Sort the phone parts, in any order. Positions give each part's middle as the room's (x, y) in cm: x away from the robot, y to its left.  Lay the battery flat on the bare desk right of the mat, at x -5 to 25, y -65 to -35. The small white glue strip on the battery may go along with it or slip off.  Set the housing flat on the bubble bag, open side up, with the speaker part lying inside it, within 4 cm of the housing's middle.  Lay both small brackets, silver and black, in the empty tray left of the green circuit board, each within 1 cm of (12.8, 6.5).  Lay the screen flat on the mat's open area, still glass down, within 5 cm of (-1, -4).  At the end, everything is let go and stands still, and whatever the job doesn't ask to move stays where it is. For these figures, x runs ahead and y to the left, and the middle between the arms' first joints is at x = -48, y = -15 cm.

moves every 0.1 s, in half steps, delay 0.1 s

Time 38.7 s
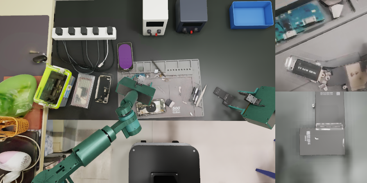C582 R602689267462588527557500582071e652623180 L499700291520586547592500461080e441606207

L506500494
hold
hold
hold
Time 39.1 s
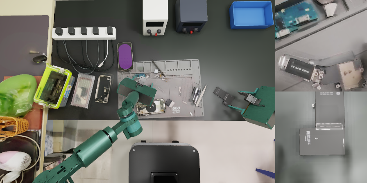C582 R602689267462588527557500582071e652623180 L500701290520586547592500461080e442606207

hold
L502504500
L502506500
L502506500
L500504500
L500502498
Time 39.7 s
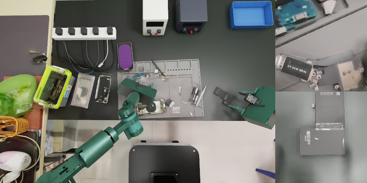C582 R602689267462588527557500582071e652623180 L500702290520586547592500461080e443606206

L500502500
L500504500
hold
hold
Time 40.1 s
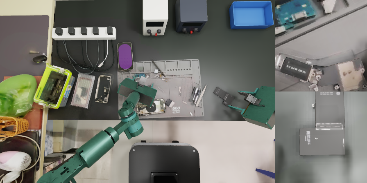C582 R602689267462588527557500582071e652623180 L500702290520586547592500461080e444606206

hold
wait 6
L500500500500500500477
L500500500500500500477
L500500500500500500487
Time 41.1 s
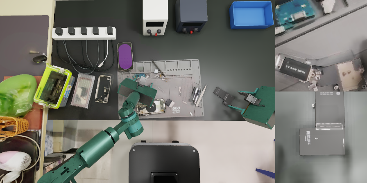C582 R602689267462588527557500582071e652623180 L500702290520586547592500461067e444606206

L500500500500500500494
L500500500500500500495
L500500500500500500495
L500490498500498500505
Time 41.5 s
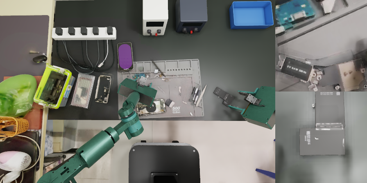C582 R602689267462588527557500582071e652623180 L500702290520586547592500461063e444606206

L502480496
L503480490500496500500
L503486484498492500500
L505488480498492500500
